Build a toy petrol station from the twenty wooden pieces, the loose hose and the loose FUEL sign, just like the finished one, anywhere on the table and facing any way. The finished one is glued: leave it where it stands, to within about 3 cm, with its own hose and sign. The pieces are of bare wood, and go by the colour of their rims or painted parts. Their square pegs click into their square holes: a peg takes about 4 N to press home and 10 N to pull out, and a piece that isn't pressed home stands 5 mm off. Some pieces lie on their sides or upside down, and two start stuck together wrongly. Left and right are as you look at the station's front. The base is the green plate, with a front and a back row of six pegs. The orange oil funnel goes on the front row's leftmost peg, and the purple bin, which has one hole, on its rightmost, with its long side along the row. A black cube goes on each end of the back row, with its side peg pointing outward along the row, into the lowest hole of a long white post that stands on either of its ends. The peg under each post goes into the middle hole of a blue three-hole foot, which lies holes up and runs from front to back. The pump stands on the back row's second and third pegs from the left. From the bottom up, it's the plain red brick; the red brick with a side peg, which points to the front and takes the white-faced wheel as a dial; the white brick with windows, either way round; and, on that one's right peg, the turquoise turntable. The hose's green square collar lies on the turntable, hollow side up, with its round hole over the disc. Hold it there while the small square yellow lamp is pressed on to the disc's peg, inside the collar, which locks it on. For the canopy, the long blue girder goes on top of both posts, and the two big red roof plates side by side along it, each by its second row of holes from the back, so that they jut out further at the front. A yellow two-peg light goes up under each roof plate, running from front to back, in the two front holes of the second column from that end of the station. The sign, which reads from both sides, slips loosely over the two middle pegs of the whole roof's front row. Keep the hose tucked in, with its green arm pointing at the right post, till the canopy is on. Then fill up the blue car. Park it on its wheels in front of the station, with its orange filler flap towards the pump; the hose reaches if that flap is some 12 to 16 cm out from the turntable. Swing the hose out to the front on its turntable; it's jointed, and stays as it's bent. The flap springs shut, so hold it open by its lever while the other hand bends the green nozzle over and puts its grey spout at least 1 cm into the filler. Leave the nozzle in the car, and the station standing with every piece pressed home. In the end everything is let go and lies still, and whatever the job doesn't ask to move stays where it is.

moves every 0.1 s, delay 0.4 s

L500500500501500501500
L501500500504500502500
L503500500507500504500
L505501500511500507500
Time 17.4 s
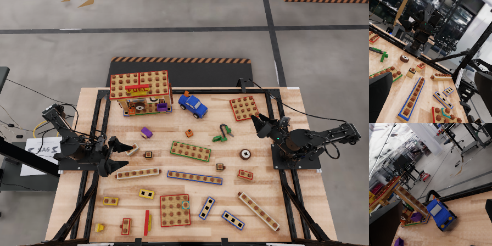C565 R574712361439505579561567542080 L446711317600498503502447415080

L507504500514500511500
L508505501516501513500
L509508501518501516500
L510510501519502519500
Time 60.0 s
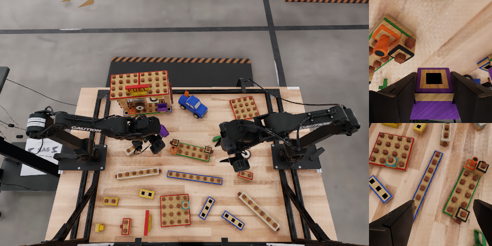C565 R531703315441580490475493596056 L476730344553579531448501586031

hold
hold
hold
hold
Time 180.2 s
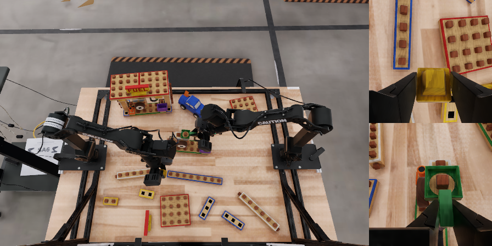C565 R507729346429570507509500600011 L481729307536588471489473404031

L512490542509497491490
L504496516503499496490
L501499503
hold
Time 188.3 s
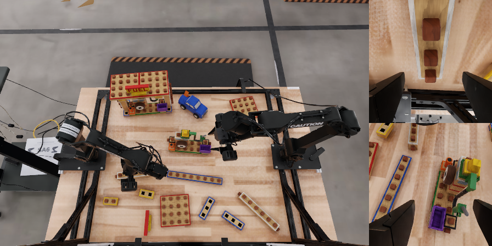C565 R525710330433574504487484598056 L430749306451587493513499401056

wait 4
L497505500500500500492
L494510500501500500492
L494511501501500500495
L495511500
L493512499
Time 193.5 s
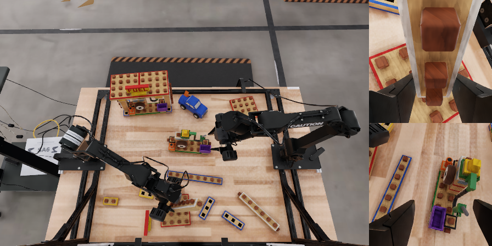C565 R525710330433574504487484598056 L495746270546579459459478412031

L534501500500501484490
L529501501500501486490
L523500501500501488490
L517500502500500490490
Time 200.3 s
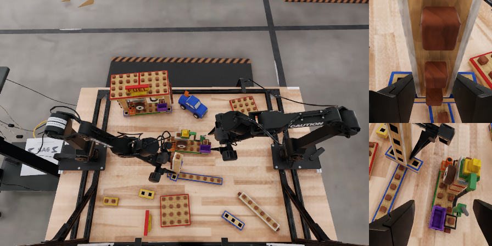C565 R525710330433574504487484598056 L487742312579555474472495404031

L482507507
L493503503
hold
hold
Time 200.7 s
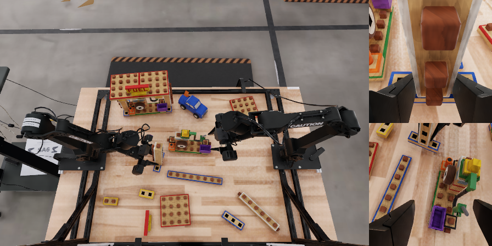C565 R525710330433574504487484598056 L467747322579558481482493402031

hold
hold
hold
hold
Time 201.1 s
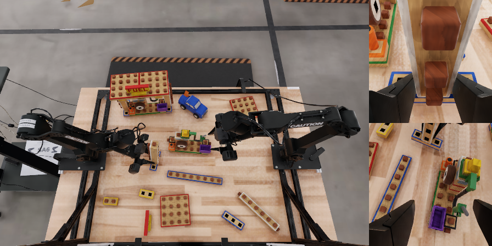C565 R525710330433574504487484598056 L465747322580558482483492402031

hold
L502501505500499500490
L509504520501497498490
L514508538503496496490
L515511552504496494490
L509513556504496494490
L502512551504496494490
L499509534503497496490
L499504514
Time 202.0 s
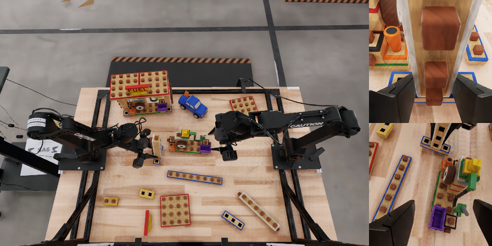C565 R525710330433574504487484598056 L469750335583555487488496401031

L500501502
hold
hold
hold
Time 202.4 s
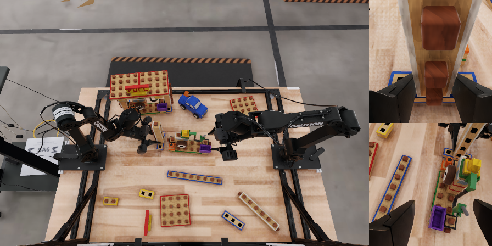C565 R525710330433574504487484598056 L469753349586550493491501400031

L501503500
L502505500
L503505500499499500490
L503503500
L504501500
L504500500
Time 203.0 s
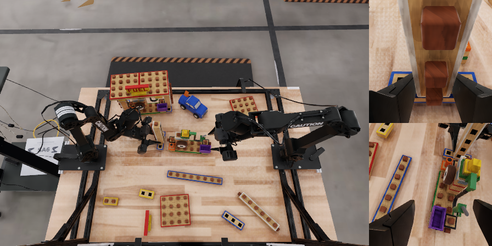C565 R525710330433574504487484598056 L469754349586550492491500400031

L503500500
L503500500
L503500500
L504500500
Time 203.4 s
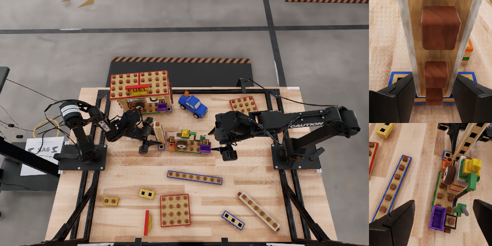C565 R525710330433574504487484598056 L471755349586550493492499400031

L503500501
L502500501
L503500500
L504500500
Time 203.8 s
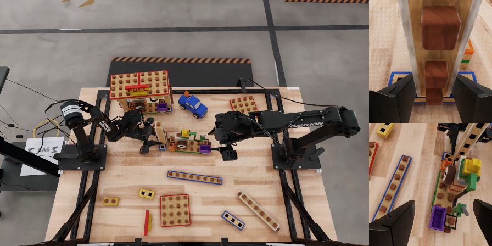C565 R525710330433574504487484598056 L472755349586550493492499400031

L503500500
L503500500
L503500500
L503500500
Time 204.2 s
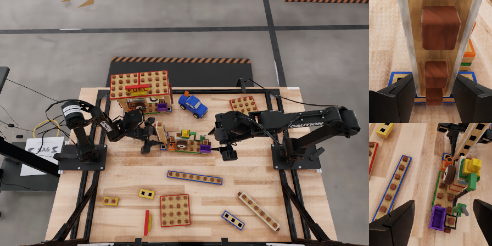C565 R525710330433574504487484598056 L473755349586550493492500400031

L502500500
hold
hold
hold
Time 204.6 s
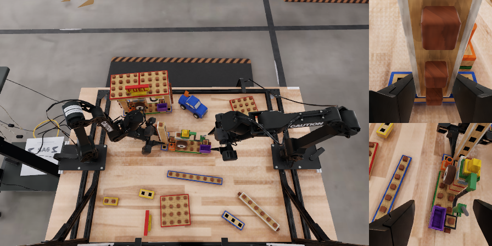C565 R525710330433574504487484598056 L474755349586550493492499400031

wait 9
R500503497501498499500
R501511487505493496500
R504522473511484491500
R509531460517476487500
R516538451522469484500
R523542445526463482500
R531544444530458481500
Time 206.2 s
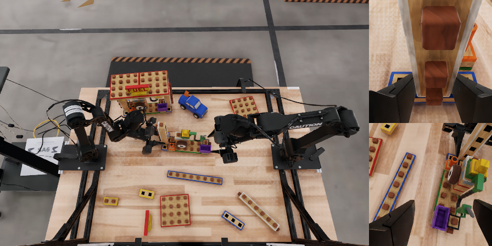C565 R525712326436576502480481596056 L475755349586550493492500400031

R537543446532453482500
R543540449533450483500
R546536457533449484500
R547531465533450486500
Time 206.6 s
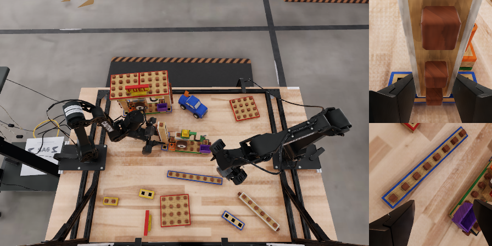C565 R533727307453588502435464567056 L475755349586550493492500400031

R544525472531453488500
R539519479528458491500
R531514485524465493500
R523510490518474495500
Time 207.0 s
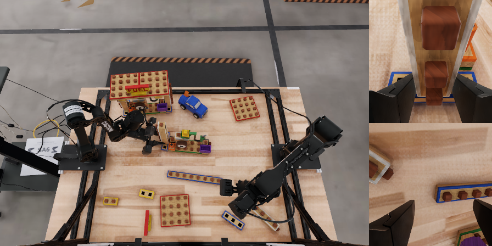C565 R552743287468593519406472482056 L475755349586550493492500400031

R513506495511485497500
R505502498504494499500
hold
hold
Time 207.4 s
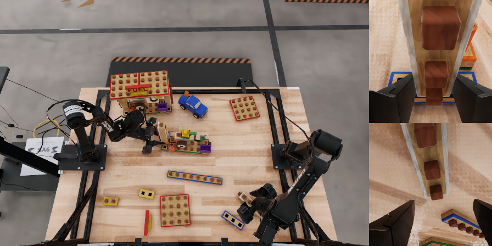C565 R564749281465588532424493435056 L475755349586550493492500400031

hold
hold
R498505502500500500492
R496510504500500500492
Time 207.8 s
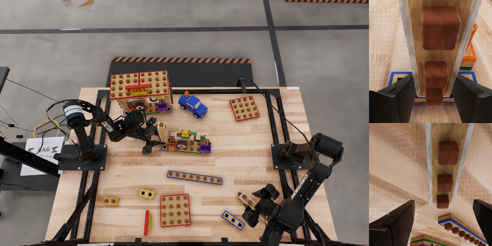C565 R566750280464587534430499428056 L475755349586550493492500400031

R495513505501500500495
R494513505
R494513505
R494513505
R495511504
R497506502500500500469
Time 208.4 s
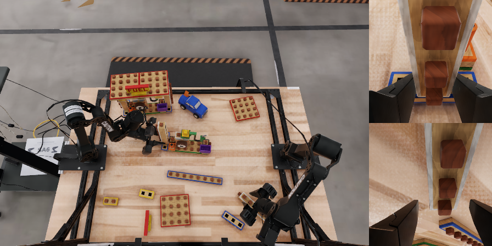C565 R565753281464587534430499429049 L475755349586550493492500400031

R500503501500500500469
R500500500500500500481
R500500500500500500488
R500500500500500500487
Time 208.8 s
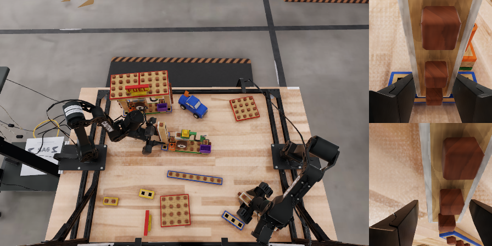C565 R562758283464587535430499429038 L475755349586550493492500400032

R500500500500500500487
R500483500
R500465501
R500463515495503500490
R501470530490506499490
R501475538488507499490
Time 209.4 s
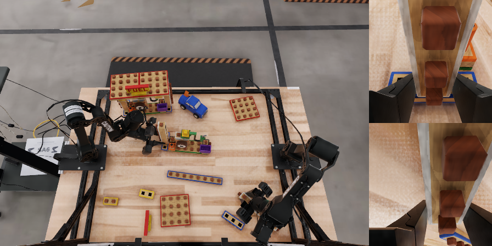C565 R562757283464587534430499429031 L475755349586550493492500400032

R500474537487507499490
R500474538487508499490
R501473538488508499490
R501474538488508499490
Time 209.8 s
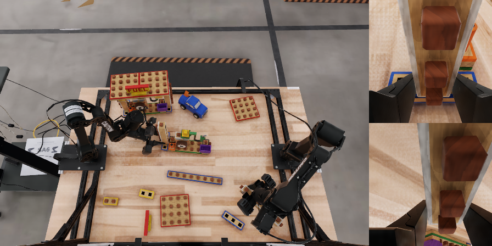C565 R562744291466590529426494433031 L475755349586550493492500400032

R501474537487507499490
R501484522492504499490
R500494506
hold
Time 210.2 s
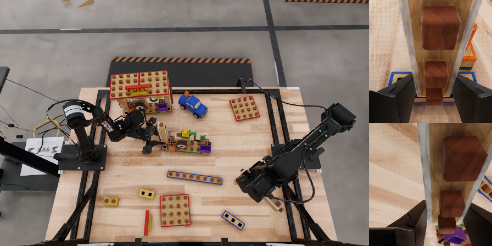C565 R563733308471594515418484445031 L475755349586550493492500400032

hold
hold
hold
R498500498
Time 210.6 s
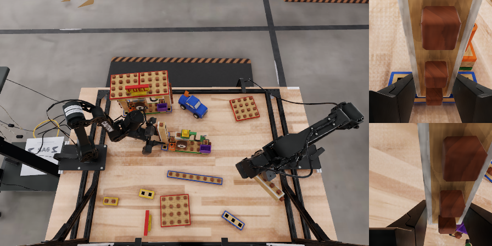C565 R563729313473596509416481449031 L475755349586550493492500400032

R496503496498502501490
R494506492496504503490
R491509488493506503490
R487510484491508504490
R485513481489509505490
R484515477487510505490
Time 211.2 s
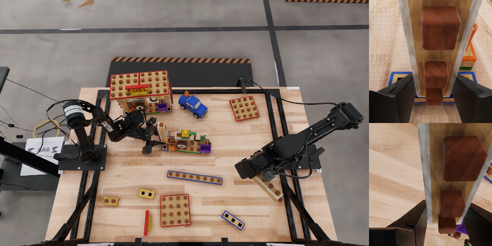C565 R561730312471595508415478452031 L475755349586550493492500400032

R483516474485511505490
R483516472483512505490
R483516471482513504490
R485516469480513503490
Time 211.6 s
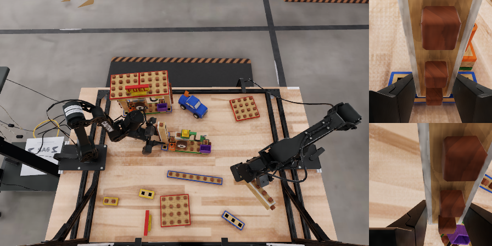C565 R557734305466594500412468464031 L475755349586550493492500400032

R486516468479512503490
R489515468478512502490
R490513469478512501490
R493511469477511500490
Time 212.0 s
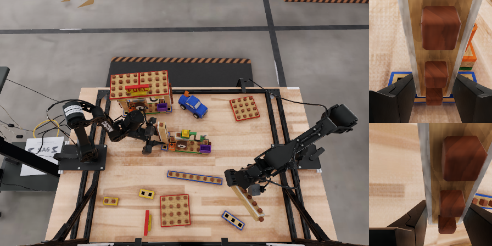C565 R550741294459590485410457488031 L475755349586550493492500400032

R496510471477510499490
R499508472477509498490
R501506474478508497490
R503505476478506496490
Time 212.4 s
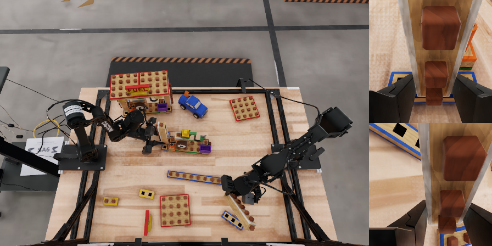C565 R545747280452580465412456521031 L475755349586550493492500400032

R505503478479505495490
R507501481481504495490
R508500483483504495490
R509500486484503495490
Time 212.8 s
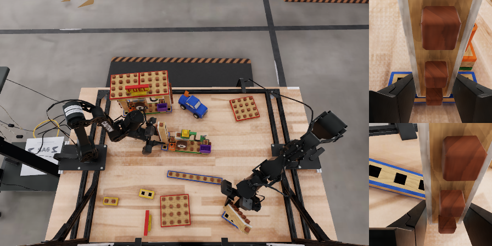C565 R545750270449569448415469543031 L475755349586550493492500400032

R508499488486502495490
R507498490488501496490
R507498492490501497490
R506499494493500498490
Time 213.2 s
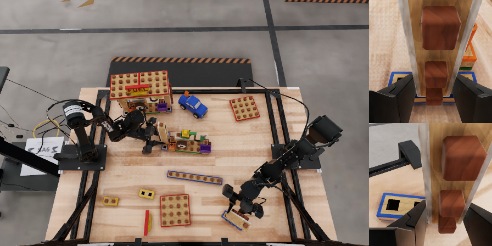C565 R548751262450558436417487554031 L475755349586550493492500400032

R504500497496500498490
R502500499
hold
hold
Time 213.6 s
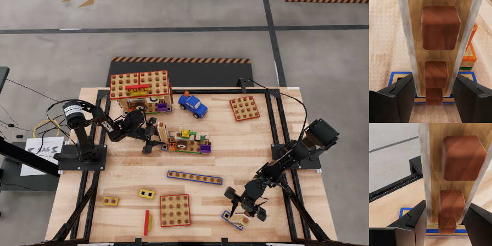C565 R550750259451551429417499556031 L475755349586550493492500400032

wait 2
R500504500
R500508500500499500490
R501508500
R500507500
R500506500
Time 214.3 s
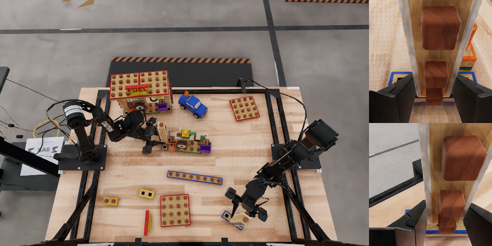C565 R551750259451550429417500556031 L475755349586550493492500400032

R500506500
R500506500
R500506500
R501505500
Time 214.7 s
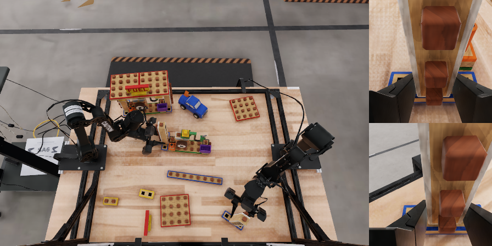C565 R551753259452550428417501556031 L475755349586550493492500400032

R501505501
R501506502
R501506502501500499490
R502507502
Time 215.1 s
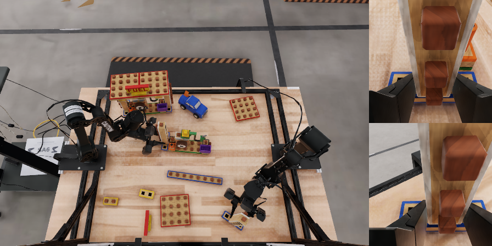C565 R551755259452550428417501556031 L475755349586550493492500400032

R502506501
R502506501502500498490
R502506502
R502505502
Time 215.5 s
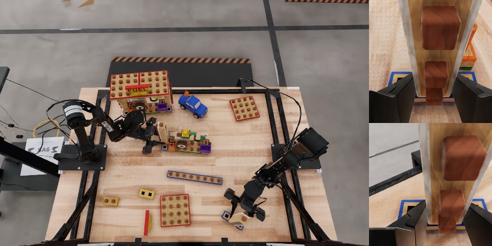C565 R551756259452550428417501556031 L475755349586550493492500400032

R502504502
R502504502
R501500500500500500490
R498495498499500501490
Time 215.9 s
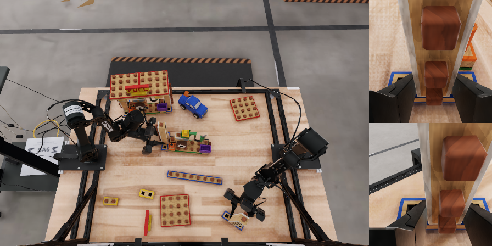C565 R551756259452550428417500555031 L475755349586550493492500400032

R499497499
hold
hold
hold
R511490511
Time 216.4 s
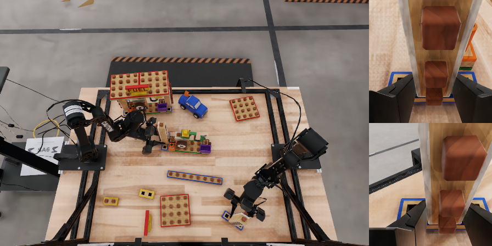C565 R551756259452550428417500556031 L475755349586550493492500400032

R522479521
R527475527
R527475527
R528475528
R528475527
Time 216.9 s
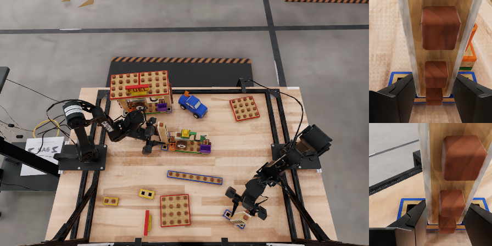C565 R553753262452550428417500556031 L475755349586550493492500400032

R527476527
R527475527
R517484516
R505494505
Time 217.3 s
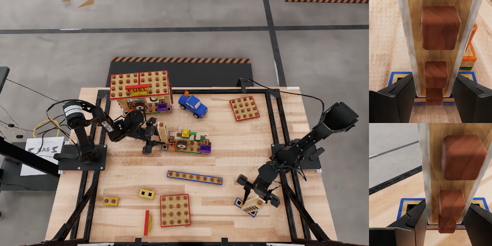C565 R564743273452549428417501556031 L475755349586550493492500400032

R499498500
hold
hold
hold
